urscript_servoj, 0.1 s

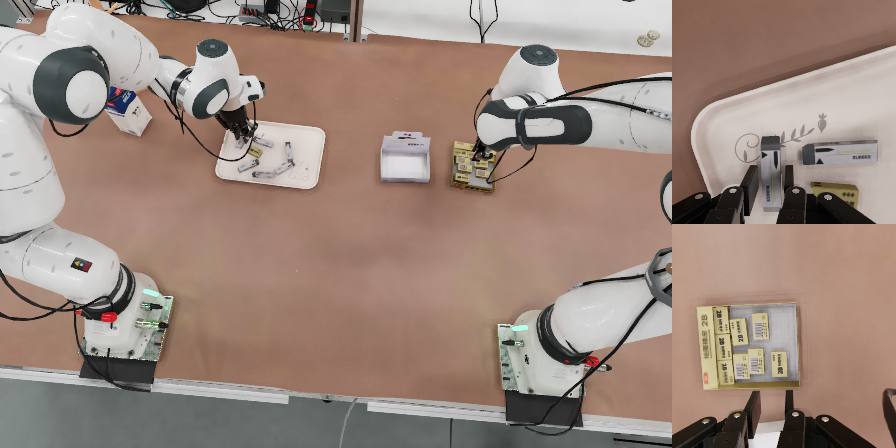R joints 17 -1 4 -141 0 142 119, 451 -349 144, 0 0 -100, -100 10 0, 26. L joints -14 26 -7 -126 9 153 -9, 522 325 26, 1 -1 -100, -32 -95 1, 26. Camera -210 -8 1085, 41 2 -91, 9 -100 2
servoj([0.2984, -0.0117, 0.0728, -2.4618, 0.0032, 2.4813, 2.0726]) # right
rq_move(181) # right
servoj([-0.2368, 0.4563, -0.1299, -2.2006, 0.1608, 2.6667, -0.1584]) # left
rq_move(180) # left

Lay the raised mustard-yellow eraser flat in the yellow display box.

rq_move(179) # right
servoj([-0.1951, 0.4049, -0.1710, -2.2152, 0.1628, 2.6295, -0.0004]) # left
rq_move(181) # left
